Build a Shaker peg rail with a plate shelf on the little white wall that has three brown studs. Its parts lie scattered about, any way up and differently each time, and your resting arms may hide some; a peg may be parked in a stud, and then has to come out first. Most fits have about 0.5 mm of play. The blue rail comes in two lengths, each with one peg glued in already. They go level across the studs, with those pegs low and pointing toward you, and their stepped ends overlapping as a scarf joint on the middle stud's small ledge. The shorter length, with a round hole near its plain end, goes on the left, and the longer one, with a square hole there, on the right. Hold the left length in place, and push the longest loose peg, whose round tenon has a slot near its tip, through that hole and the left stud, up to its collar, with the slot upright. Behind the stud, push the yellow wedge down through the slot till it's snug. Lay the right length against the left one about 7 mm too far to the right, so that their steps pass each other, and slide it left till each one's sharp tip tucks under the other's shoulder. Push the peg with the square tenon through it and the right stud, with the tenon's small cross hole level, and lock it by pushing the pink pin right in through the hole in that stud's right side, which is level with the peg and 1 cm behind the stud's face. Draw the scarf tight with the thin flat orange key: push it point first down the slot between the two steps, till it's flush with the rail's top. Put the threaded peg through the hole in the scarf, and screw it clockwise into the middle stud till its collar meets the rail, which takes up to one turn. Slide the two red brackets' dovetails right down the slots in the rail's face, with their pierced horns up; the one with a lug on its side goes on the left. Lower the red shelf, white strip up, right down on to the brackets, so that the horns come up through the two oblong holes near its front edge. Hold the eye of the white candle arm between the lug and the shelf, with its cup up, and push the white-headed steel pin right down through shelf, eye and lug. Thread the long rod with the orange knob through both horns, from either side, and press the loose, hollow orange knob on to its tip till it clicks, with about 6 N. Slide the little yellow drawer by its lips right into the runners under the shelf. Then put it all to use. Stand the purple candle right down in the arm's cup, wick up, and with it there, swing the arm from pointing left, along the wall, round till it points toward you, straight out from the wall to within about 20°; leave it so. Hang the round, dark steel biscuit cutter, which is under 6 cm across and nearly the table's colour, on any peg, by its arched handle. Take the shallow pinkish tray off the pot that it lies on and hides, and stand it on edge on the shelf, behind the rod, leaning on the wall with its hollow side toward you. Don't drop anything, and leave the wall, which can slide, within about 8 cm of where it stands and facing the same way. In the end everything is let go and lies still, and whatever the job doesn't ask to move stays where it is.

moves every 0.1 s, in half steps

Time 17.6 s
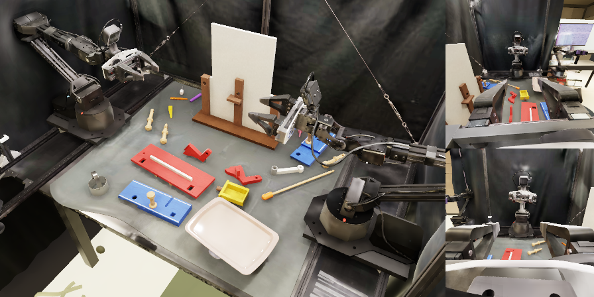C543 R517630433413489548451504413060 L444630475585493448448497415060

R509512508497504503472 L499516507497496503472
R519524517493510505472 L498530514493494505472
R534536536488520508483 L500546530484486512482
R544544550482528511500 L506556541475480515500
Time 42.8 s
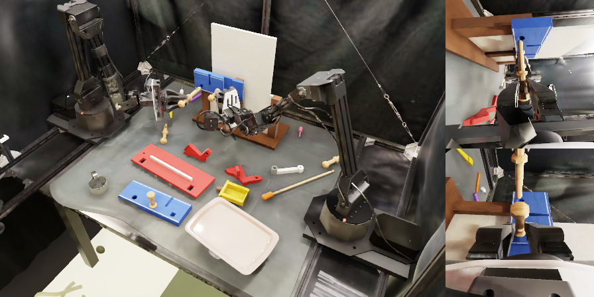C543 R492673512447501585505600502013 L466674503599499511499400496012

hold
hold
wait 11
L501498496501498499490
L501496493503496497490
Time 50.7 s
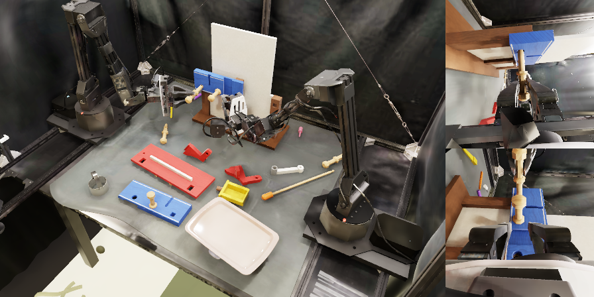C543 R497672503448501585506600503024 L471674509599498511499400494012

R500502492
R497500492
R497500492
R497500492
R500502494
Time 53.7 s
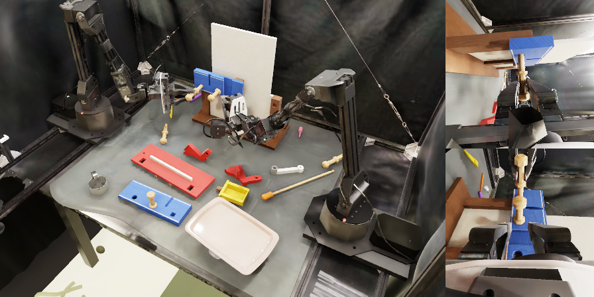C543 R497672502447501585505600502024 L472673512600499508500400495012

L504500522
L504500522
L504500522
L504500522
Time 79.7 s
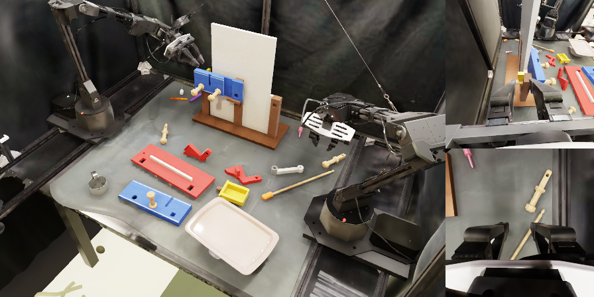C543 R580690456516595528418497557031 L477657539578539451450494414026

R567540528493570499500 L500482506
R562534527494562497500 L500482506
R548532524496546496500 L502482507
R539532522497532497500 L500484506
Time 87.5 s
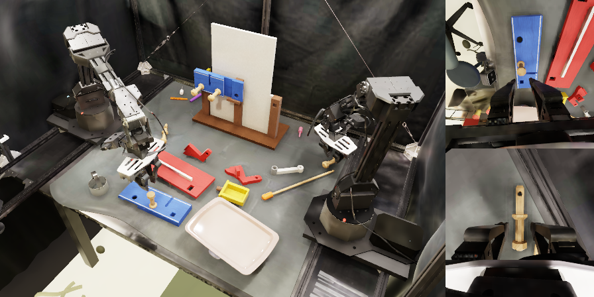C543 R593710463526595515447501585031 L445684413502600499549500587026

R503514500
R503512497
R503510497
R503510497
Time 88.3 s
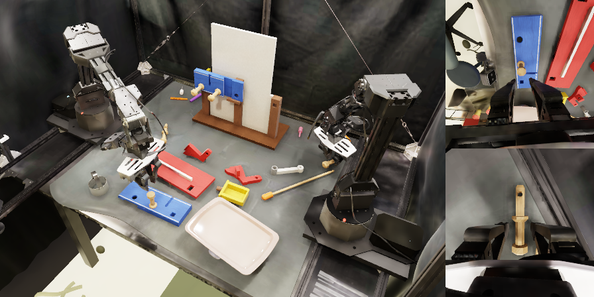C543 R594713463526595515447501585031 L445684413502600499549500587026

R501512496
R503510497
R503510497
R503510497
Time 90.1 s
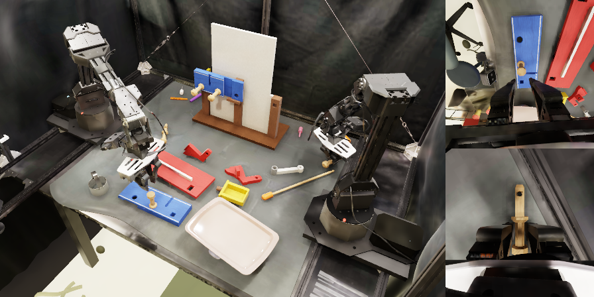C543 R594714463526595515447501585013 L445684413502600499549500587026

R500490500 L501500501500498500516
R500480497 L499502501500500500516
R500466500 L500502503500500500510
R500456506
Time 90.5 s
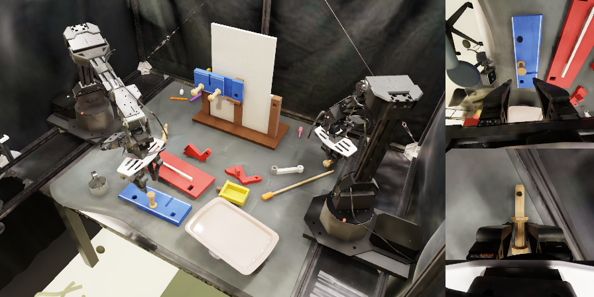C543 R594711462526595514447502585013 L445684413502600499549500587041

R499458510
R499462510
R499474510
R499484510
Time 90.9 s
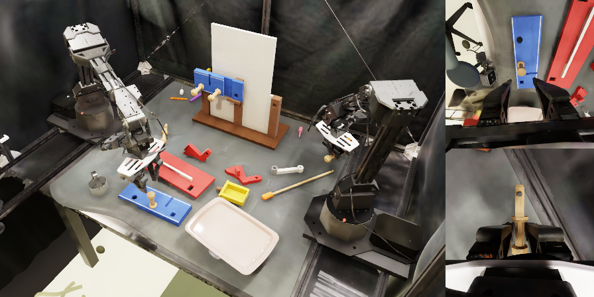C543 R594706462526595514447502585013 L445685413502600500549500587041

R499490510
R500494508
R500494508
R499492510
R499494507
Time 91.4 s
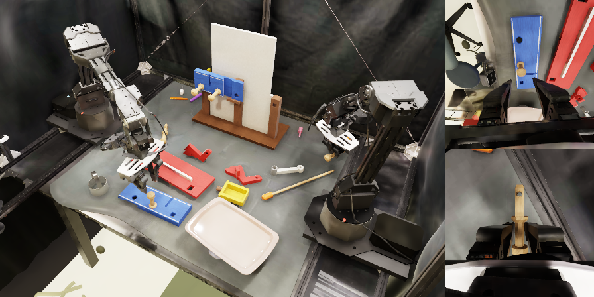C543 R594705463526595515447501585013 L445685413501600500549500587041

R499496504
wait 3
L501504499
L501510499
L500512500
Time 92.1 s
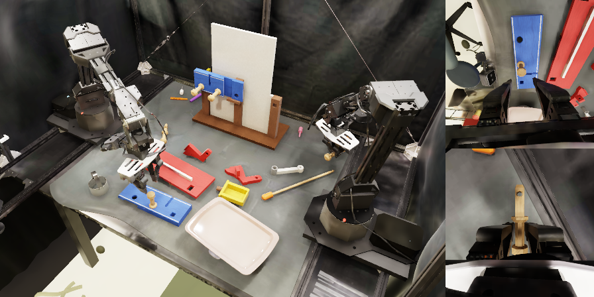C543 R594705463526595515447501585013 L445685413502600499549500587041

L501516501500498500500
L500520503
L501520501
L500522503
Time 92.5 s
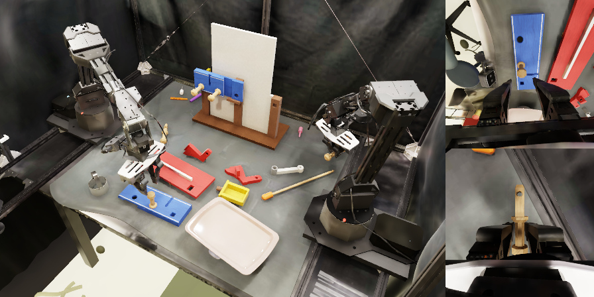C543 R594705463526595515447501585013 L445687413502600498549500587041

L501524501
L500524503
L500526503
L499530504
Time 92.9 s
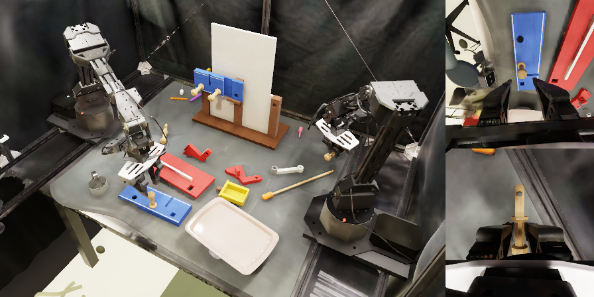C543 R594705463526595515447501585013 L445688413503600498549501587041

L500528503
L499530504
L500532503
L500530503
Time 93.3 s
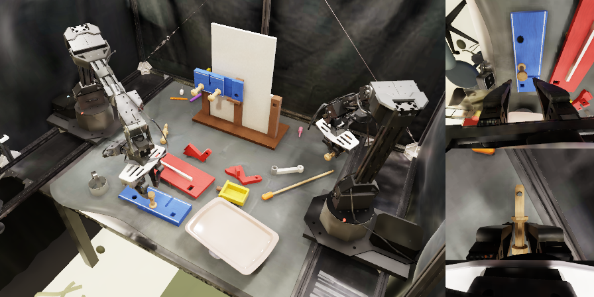C543 R594705463526595515447501585013 L445691413503600498549501587041

L500526503
L499524504
L499522504
L499524504
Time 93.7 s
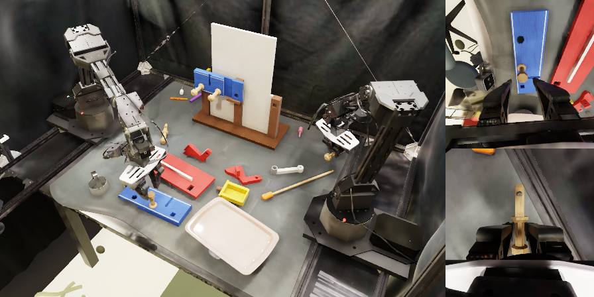C543 R594705463526595515447501585013 L445692413503600498549501587041

L499522504
L499520504
L500518503
L499518504
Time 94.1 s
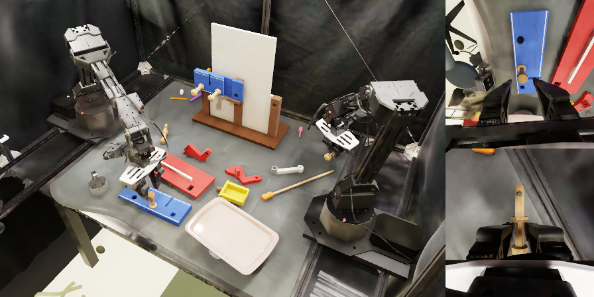C543 R594705463526595515447501585013 L445693413503600498549500587041

L499516504
L500512503
L500508503
L500504500
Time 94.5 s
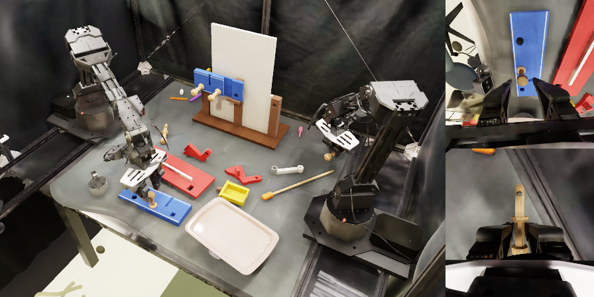C543 R594705463526595515447501585013 L445694413502600499549500587041

hold
hold
hold
hold
L500498500500500500460
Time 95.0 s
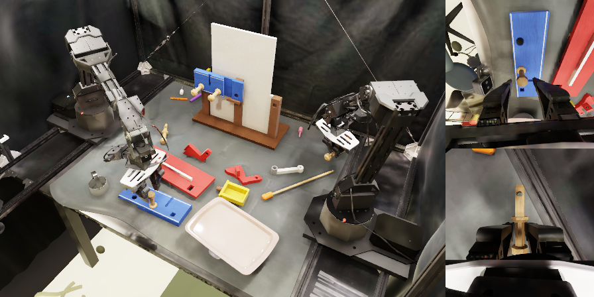C543 R594705463526595515447501585013 L445695413502600499549500587035

L499500499500500500460
L501500499500500500472
L500498500500500500478
L501498499499500499478
L500498500500500500478
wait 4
L500484500
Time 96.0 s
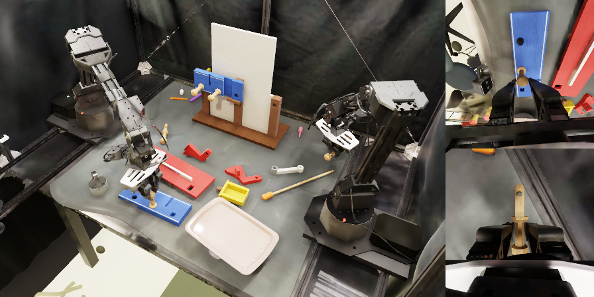C543 R594705463526595515447501585013 L445695413502600499549500587023

L500466500
L500450500500500497490
L501438499
L504428520505504480490
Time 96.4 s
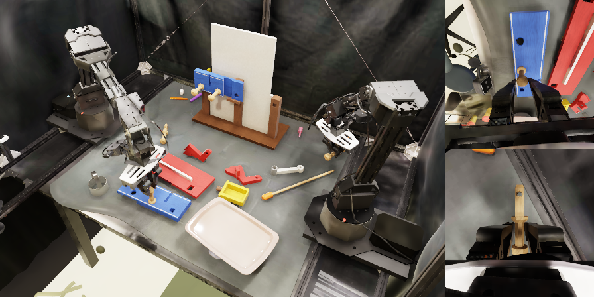C543 R594705463526595515447501585013 L445690415502600503548496588023

L506422538511508467490
L518418564525518455490
L530420583537524453490
L553422591549524455490
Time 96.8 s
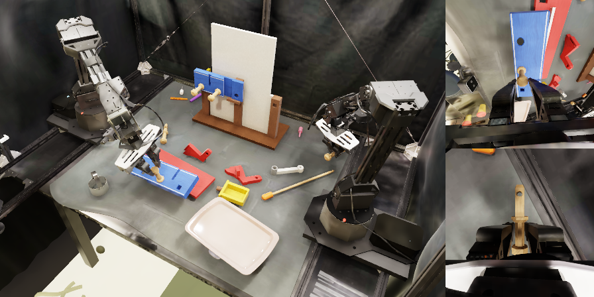C543 R594705463526595515447501585013 L449679426527595518552470580023

L570426593557522457490
L585426582560514457490
L594422569559508456490
L606420547553500451490
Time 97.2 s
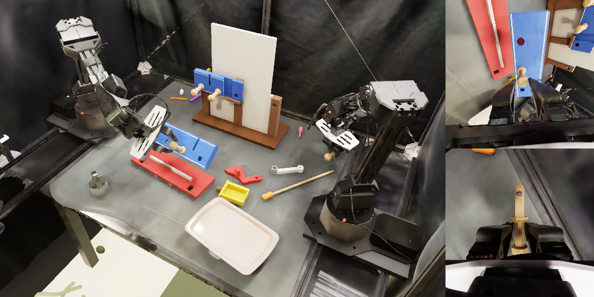C543 R594705463526595515447501585013 L463668439550574545544433560023

L612418534548496447490
L622424535542490444490
L627432542537484444490
L629456560539482451490
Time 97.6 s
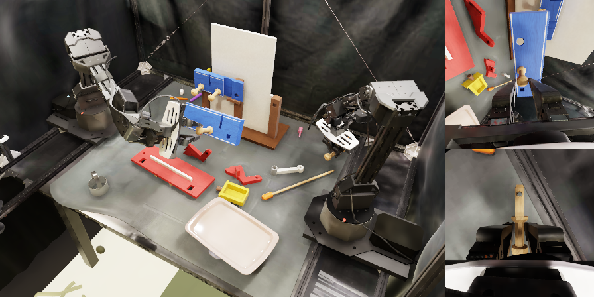C543 R594705463526595515447501585013 L479660444564547561521413545023

L628476573543480461490
L618500587544478475490
L607514596546478482490
L586522593542480492490
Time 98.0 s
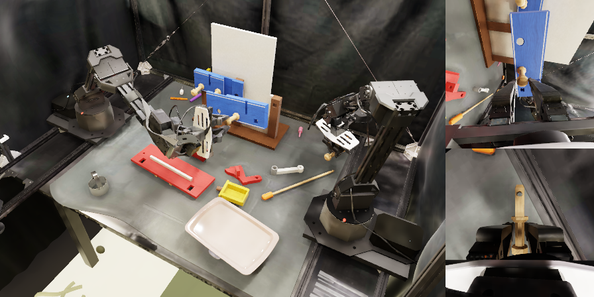C543 R594705463526595515447501585013 L502663459559516579500402520023

L571522588540482498490
L553520575534486501490
L542518564528488501490
L532508551520492502490
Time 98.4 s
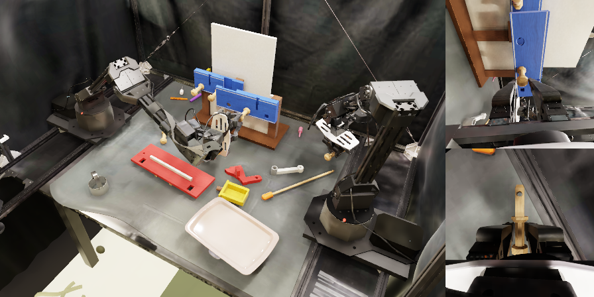C543 R594705463526595515447501585013 L511671472551503586501400503023

L526502540514496502490
L522494533508500500490
L521490527507502498490
L514488518
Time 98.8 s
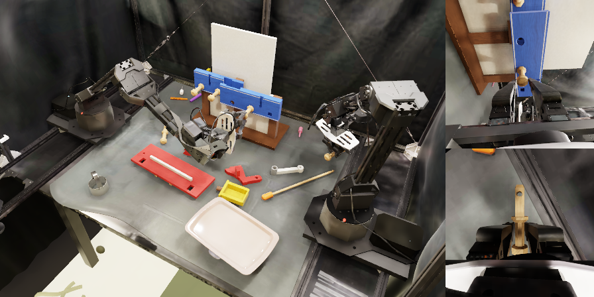C543 R594705463526595515447501585013 L514673478550500587501400500023

L508488510
L503488503
L501486501
L503486500
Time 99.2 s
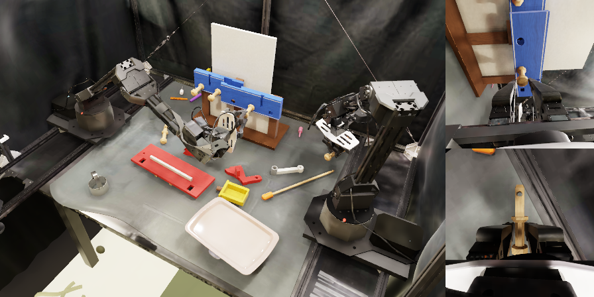C543 R594705463526595515447501585013 L515673479550499587501400498023

L503488500
L500490500
L500492500
L500494500
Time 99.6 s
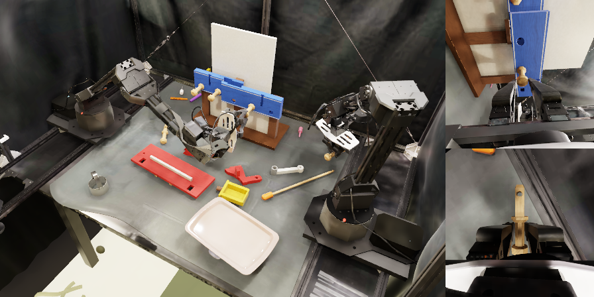C543 R594705463526595515447501585013 L515672479551498586501400497023

L500492500
L499494499
L500496500
L500496500
L499494501
L500496500
L500494500
L500496500
L500494500
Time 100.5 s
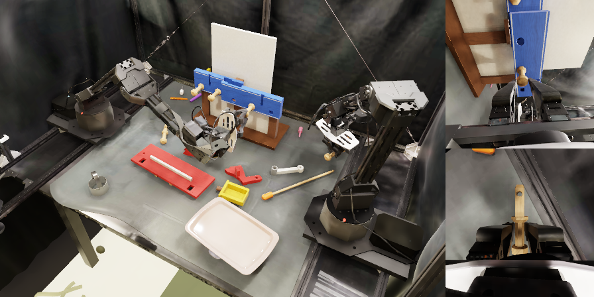C543 R594705463526595515447501585013 L515672479551498586501400497023

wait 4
L503502503
L505502507
L505500507
L506502511
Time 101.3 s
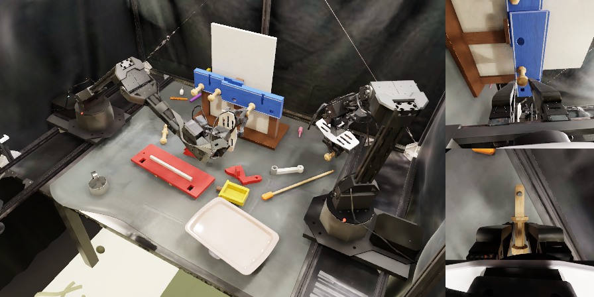C543 R594705463526595515447501585013 L515671479551498586501400497023

L506502511
L503502511
L505502510
L503500508
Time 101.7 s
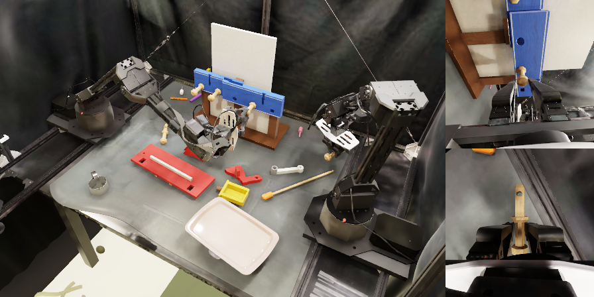C543 R594705463526595515447501585013 L516671480551498586501400497023

L503502508
L503500508
L506502511
L506502514
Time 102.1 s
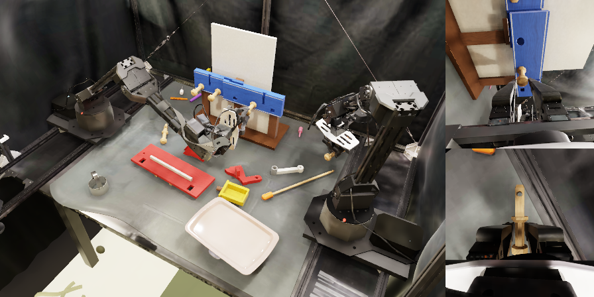C543 R594705463526595515447501585013 L516671481551498586501400497023

L506504514
L508504515
L506502514
L506504514
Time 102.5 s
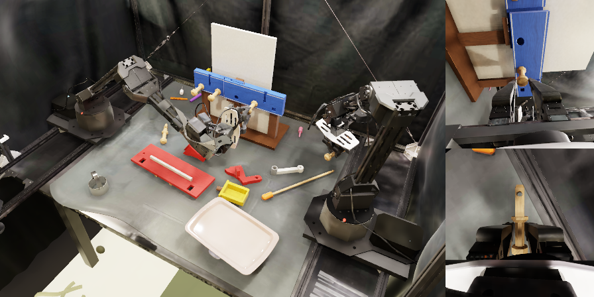C543 R594705463526595515447501585013 L517672483551498586502400497023

L505504512
L505506510
L503506508
L503506508
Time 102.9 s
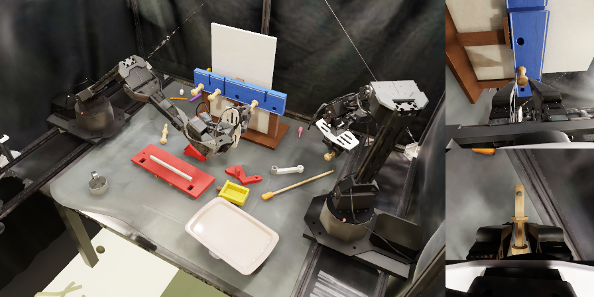C543 R594705463526595515447501585013 L518672484551498586501400497023

L503506506
L502506507
L502504504
L500504503
L500504503
L500504503
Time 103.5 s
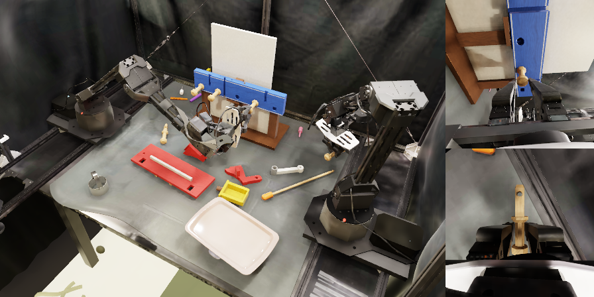C543 R594705463526595515447501585013 L518672485551498586501400497023

L501504501
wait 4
L499502504
L497502506
L496500504
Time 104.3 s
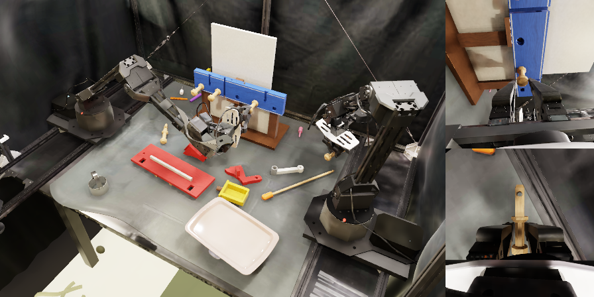C543 R594705463526595515447501585013 L518673485551498586501400497023

L494496503
L492496503
L493496505
L493496505
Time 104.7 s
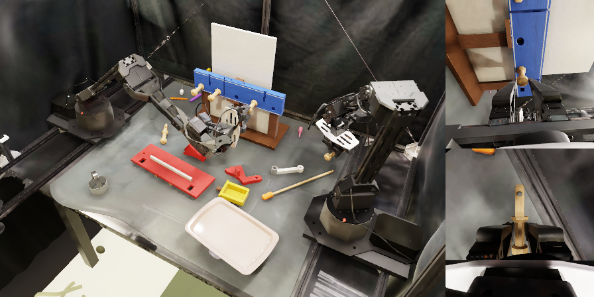C543 R594705463526595515447501585013 L517673486551498586501400497023

L492498503
L494498503
L496498502
L496498502
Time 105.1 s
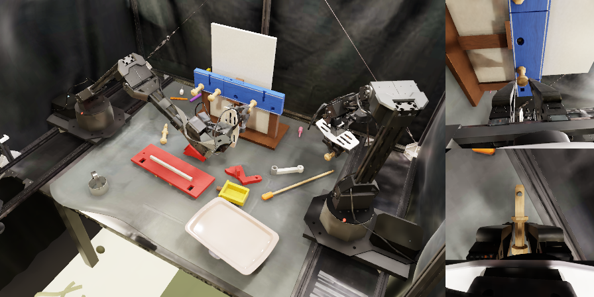C543 R594705463526595515447501585013 L517673486551498586501400497023

L497496500
L497496500
L497496500
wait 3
R494494497506502503490
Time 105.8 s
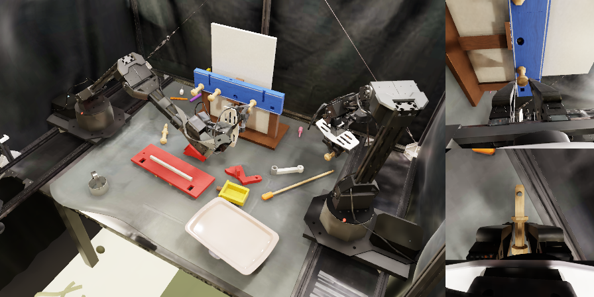C543 R594705463526595516447501585013 L517673486551498586501400497023

R487490494513504504490
R471478490526508510490
R456470490538508515490
R431466502549500526490
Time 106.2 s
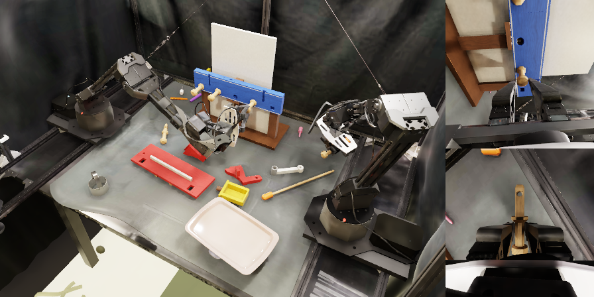C543 R589700462521593532452482586013 L517673486551498586501400497023

R411468512556490534490
R392480521553478537490
R381490525547470537490
R375494516543462536490
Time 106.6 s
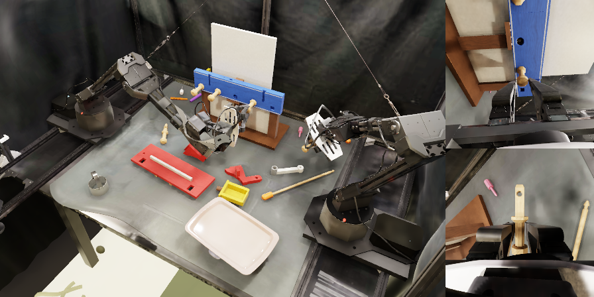C543 R570696467496579561450446567013 L517673486551498586501400497023

R375490511541460535490
R378482498539460538490
R381472492539462540490
R387458487539464543490
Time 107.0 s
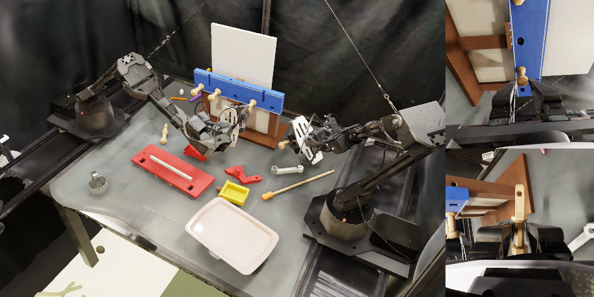C543 R548691468463557573453420538012 L517673486551498586501400497023

R392446486539464546490
R403436491538470550490
R412430499537474555490
R438442506529482548490
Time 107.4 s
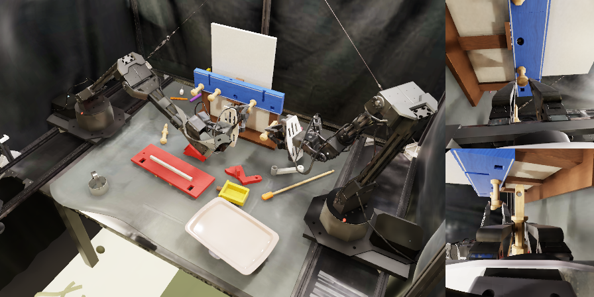C543 R531679468437524574476404511012 L517673486551498586501400497023

R458454514526490543490
R477470520520496532490
R487480521515498525490
R498490526511500515490
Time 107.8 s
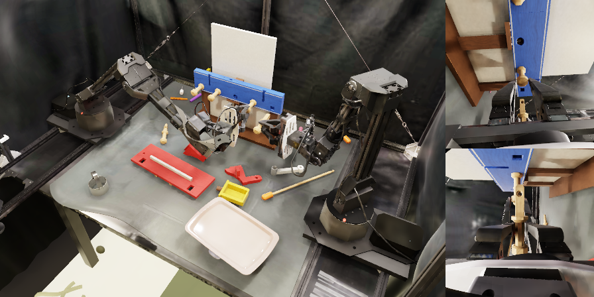C543 R527674470432504573495400500012 L517673486551498586501400497023

R509498529506502508490
R517502532
R517502529
R512500519
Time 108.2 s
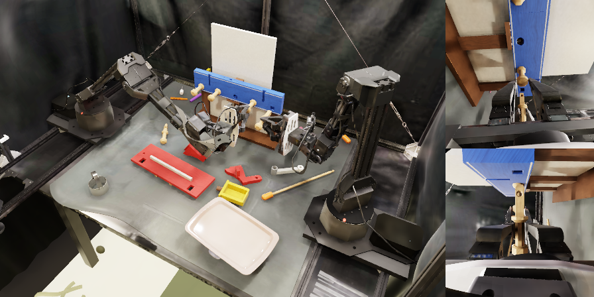C543 R529674475432501573497400499012 L517673486551498586501400497023

R508500510
R502500504
hold
R503500503
R503500503
R503500503
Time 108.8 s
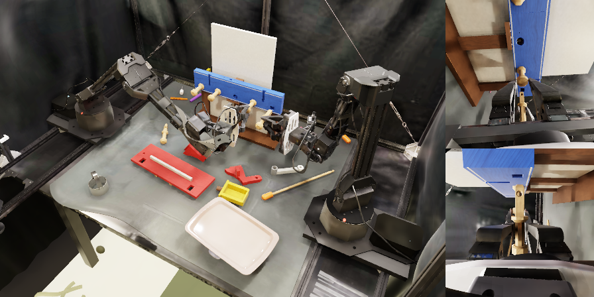C543 R529674476432501573497400499013 L517673486551498586501400497023

hold
hold
hold
R502500504
R503498506
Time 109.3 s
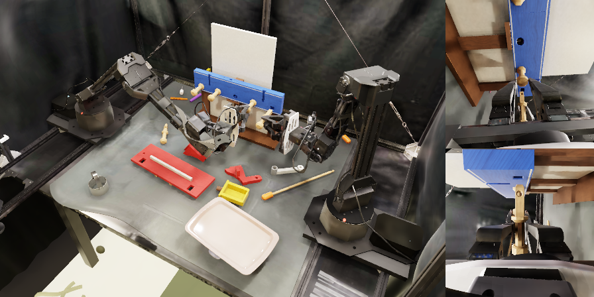C543 R529674476432500574498400498013 L517673486551498586501400497023

R503500508
R502500507
R502498507
R502500507497500500490
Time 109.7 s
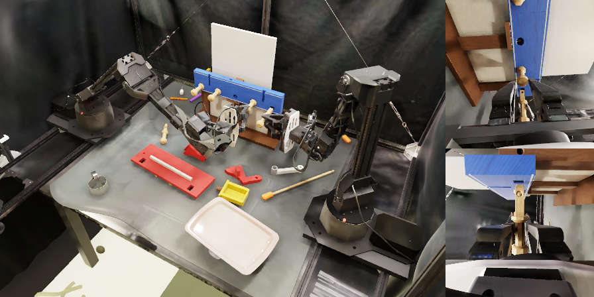C543 R530674478432500574498400498013 L517673486551498586501400497023

R503500506
R503498506
R502496504
R502496504
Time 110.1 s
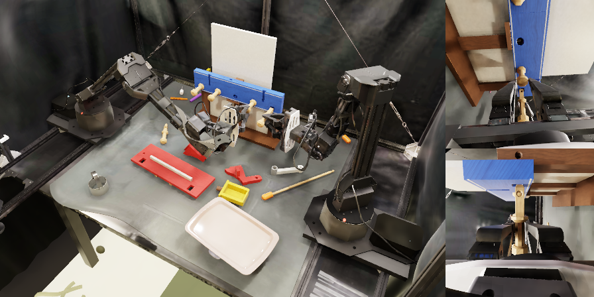C543 R530674478432501574498400499013 L517673486551498586501400497023

R502496504
R503496506
R503498506
R504498504
